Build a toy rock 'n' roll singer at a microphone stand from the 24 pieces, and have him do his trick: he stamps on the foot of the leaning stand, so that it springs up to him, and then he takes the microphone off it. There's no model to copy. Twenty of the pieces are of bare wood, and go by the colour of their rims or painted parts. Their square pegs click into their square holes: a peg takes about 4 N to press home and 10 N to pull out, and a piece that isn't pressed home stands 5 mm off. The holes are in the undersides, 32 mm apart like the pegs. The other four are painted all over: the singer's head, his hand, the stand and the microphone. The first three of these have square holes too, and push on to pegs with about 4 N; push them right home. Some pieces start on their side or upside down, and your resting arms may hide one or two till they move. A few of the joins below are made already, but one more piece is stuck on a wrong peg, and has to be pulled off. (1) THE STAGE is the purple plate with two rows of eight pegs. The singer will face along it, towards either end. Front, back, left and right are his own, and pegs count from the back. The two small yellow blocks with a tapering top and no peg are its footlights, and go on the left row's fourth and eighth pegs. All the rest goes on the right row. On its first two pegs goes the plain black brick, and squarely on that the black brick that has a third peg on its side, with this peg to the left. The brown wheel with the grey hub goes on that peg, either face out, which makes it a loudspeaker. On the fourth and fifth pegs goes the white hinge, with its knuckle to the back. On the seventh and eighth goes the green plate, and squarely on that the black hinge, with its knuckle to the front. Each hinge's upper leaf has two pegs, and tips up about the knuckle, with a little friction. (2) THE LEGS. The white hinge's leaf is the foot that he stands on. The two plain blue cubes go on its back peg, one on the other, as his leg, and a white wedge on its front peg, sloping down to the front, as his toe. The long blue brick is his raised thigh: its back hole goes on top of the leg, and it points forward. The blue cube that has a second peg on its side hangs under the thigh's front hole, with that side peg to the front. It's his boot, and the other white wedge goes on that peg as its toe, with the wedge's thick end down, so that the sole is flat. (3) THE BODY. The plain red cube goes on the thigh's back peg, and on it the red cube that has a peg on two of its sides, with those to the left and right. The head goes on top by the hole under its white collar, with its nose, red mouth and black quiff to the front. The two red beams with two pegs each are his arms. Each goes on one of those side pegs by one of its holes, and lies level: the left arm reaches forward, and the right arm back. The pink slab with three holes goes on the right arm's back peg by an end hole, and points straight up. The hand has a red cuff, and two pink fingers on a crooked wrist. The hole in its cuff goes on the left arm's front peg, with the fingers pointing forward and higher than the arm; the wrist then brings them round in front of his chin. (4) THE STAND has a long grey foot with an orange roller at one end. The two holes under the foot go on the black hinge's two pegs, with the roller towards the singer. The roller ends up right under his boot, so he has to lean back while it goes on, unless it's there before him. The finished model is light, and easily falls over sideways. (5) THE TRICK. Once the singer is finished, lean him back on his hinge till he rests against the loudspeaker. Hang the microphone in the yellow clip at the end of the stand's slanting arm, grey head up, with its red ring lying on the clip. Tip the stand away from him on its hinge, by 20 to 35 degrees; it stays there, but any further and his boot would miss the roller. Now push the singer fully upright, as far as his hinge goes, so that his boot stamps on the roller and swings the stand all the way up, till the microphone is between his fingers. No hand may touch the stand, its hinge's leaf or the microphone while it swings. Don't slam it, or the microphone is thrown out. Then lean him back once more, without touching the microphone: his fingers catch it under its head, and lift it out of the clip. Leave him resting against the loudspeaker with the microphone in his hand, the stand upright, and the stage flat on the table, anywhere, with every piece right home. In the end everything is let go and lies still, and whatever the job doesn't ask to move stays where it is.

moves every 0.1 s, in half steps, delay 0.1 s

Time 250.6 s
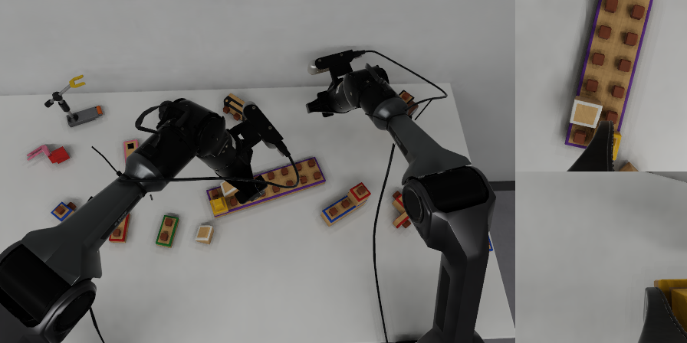C565 R547698385490590542594495533030 L502671328527595515555497417073

R466488466494466496490 L428464493510476508500
R464490464492464496490 L420476496511476513500
R462490462492464496490 L414488496509478514500
R464490464494466498490 L416498496507482516500
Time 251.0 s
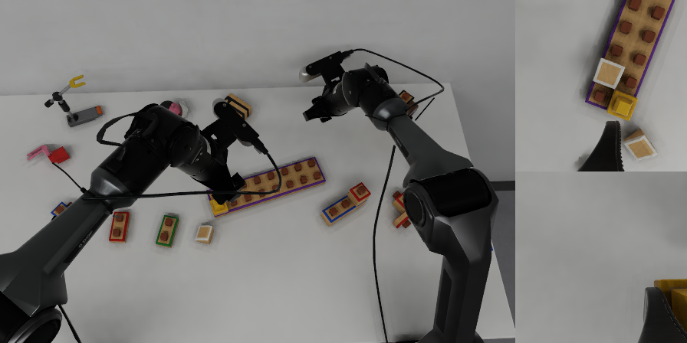C565 R543697381485592537586494550030 L489666326519595523565505424070

R464490464494466498490 L416506498505482518494
R464490462494466498490 L416512498503484518494
R466492462494466498490 L416516498503484520500
R466494460494464500490 L418524498499484520500
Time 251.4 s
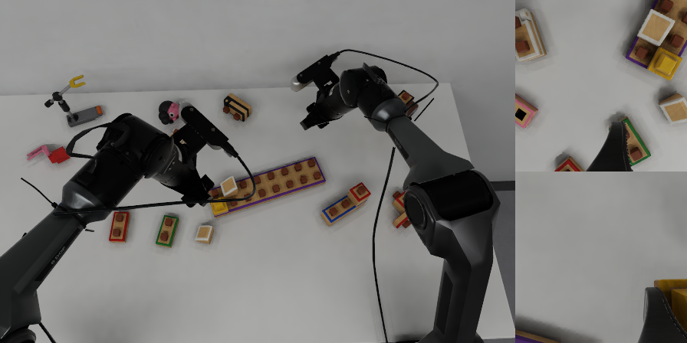C565 R539696376481593532576493565030 L474667325507596526571514431065

R464494460494464500490 L418528500497484520500
R466494460494466500490 L422530500495486520500
R464494458494464500490 L431540513493486514494
R464494456494462500490 L441550525490486510494
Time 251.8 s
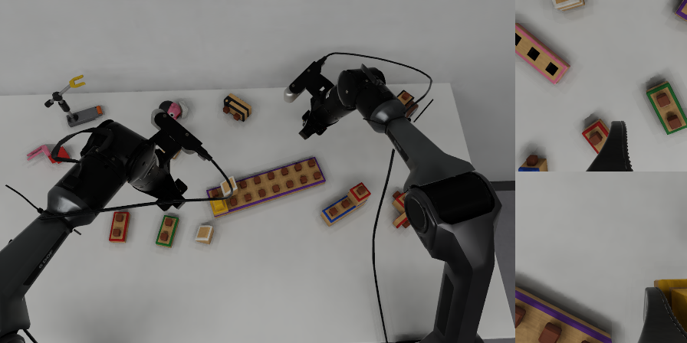C565 R535695371477594526563494577030 L461672325494597524576520438062

R466494458494464502490 L452552532488486507500
R466494458496466502490 L474554551494490500500
R466496456496466504490 L493550570500492492500
R466496456496466504490 L506544582505494486500
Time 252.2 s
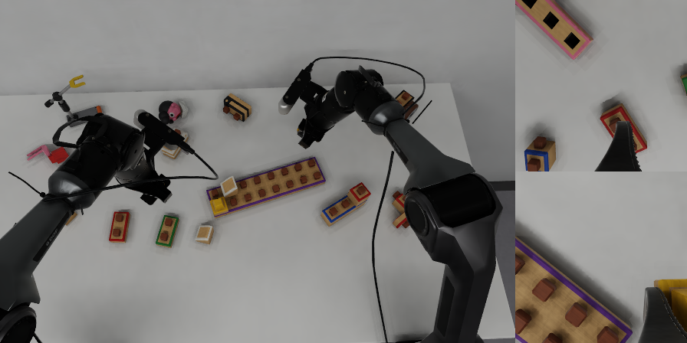C565 R531695366473594520548495588030 L453680331490598517581518444059

R466496456494464504490 L514542587507494482500
R468496454494464504490 L518542587507492480500
R468496454496464504490 L518540585509492478500
R468496454496464506490 L518542587509492478500
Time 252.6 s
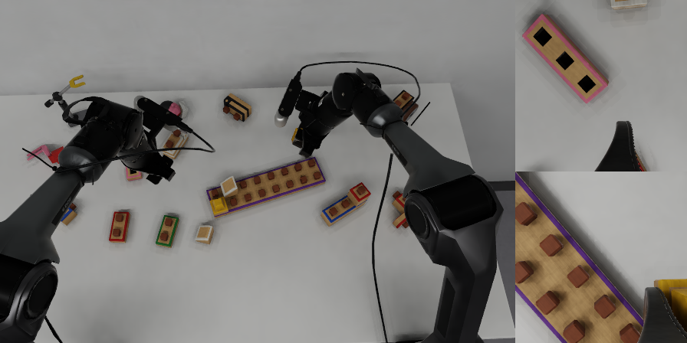C565 R528695360469594513531497595030 L454687343497598518585512449059

R468496454496464506490 L516542589509492478500
R468496454496466506490 L516542587509490478500
R466496448496462508490 L516552577509492482500
R465496442494458510490 L517562569509494484500
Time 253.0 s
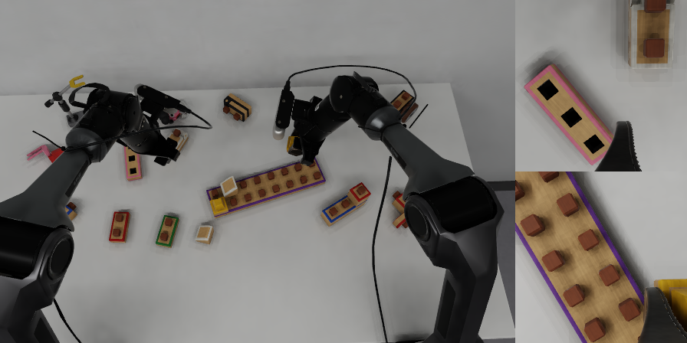C565 R525695355465593507514498599030 L455695355506598521589504455059

R468494450494464508490 L515554555509496488500
R469496444494462510490 L512532537506498492500
R467496438495458512490 L509510524506500496500
R463498428493452514490 L509500518506502496500
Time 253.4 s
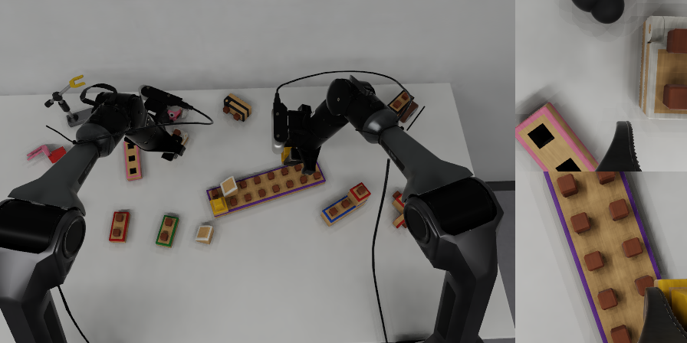C565 R521696348461592498493500600030 L456702360509597522590501457059

R464500426493450516490 L507500516506502496500
R471498445493464512490 L507500514
R478508459496474510490 L507500514
R481518469496482508490 L507502512
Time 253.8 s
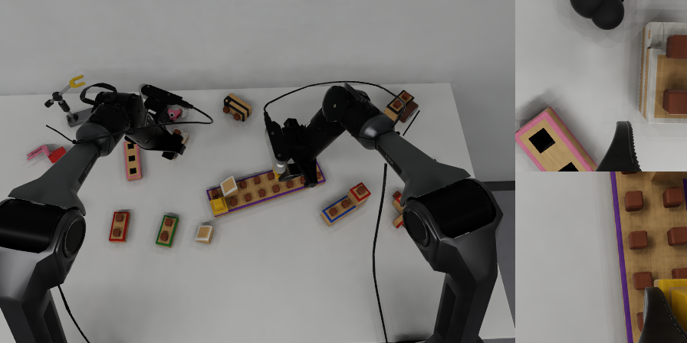C565 R518696340457590488473501596030 L456702360510597523590501457059

R483524471496484508490 L507502512
R483526475496486508490 L505502512
R485524479496490506490 L505502512
R487522485496494506490 L505502512
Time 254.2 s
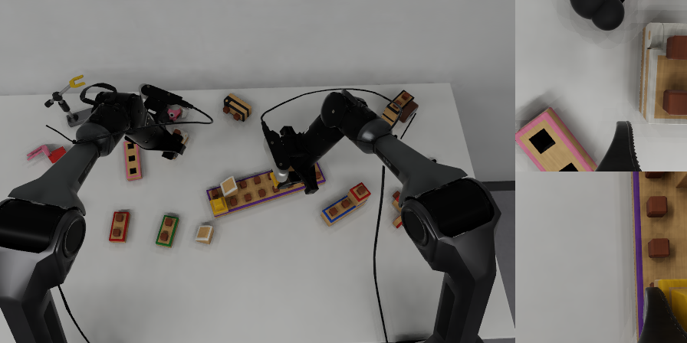C565 R517700337456588484467500594030 L456702360510597523590501457059

R488520491496498504490 L507502512
R490520494 L507502512
R492520496496500504490 L507502512
R494518494496500504490 L507502512
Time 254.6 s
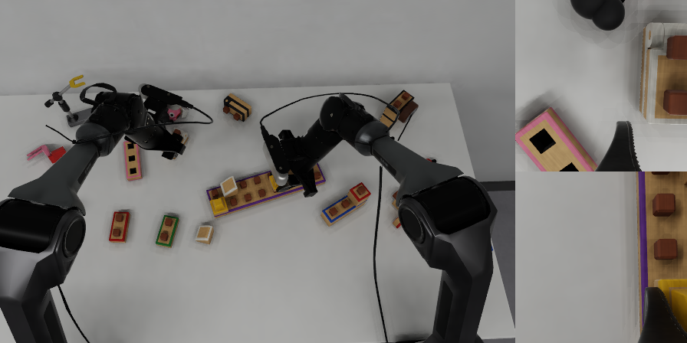C565 R517703337456588484467500594030 L456702360510597523590501457059

R492512494 L507502512
R492506492 L506500510
R492504492 L504500506
R492504492 L502500504
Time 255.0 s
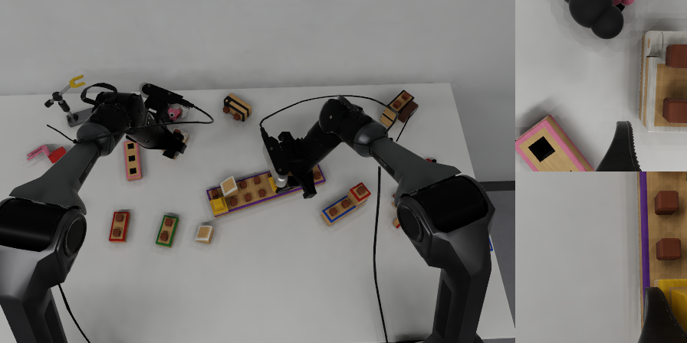C565 R516704337455588484467500594030 L457702362511596524590501457059

R492504492
R492504492
R494502494
R496502494
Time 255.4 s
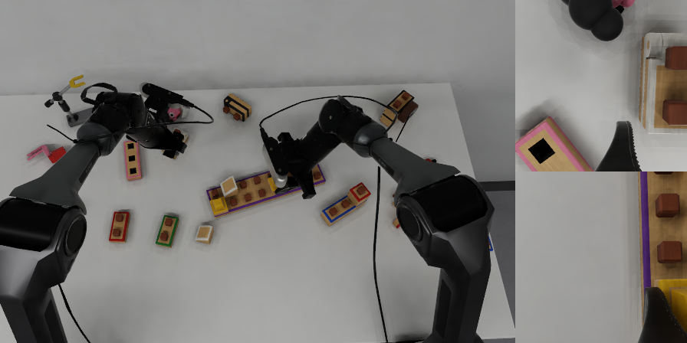C565 R516704337454587483467501594031 L457702362511596525590501457059

R498500496
R498500496
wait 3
R500506496
R500512498496500502490
R500512498
R500510498
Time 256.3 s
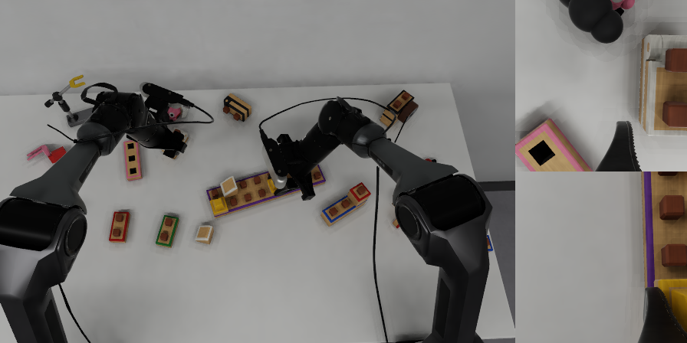C565 R515706336454587482466502594031 L457702362511596525590501457059

R500508500
R502508502
R502508502
R502506504
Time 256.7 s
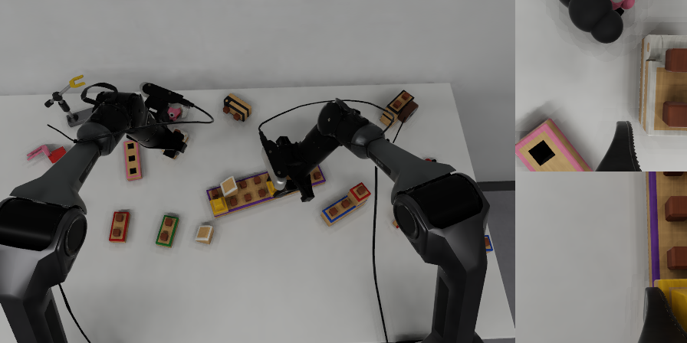C565 R515706336453586481466502594031 L457702362511596525590501457059

R502506504
R504504504
R504502504502502498490
R504502504
R504502504
R504502504
R502502504
R502502504
R502502502
R504502502
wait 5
R506504506502502498490
R509506512
R511506513502502496490
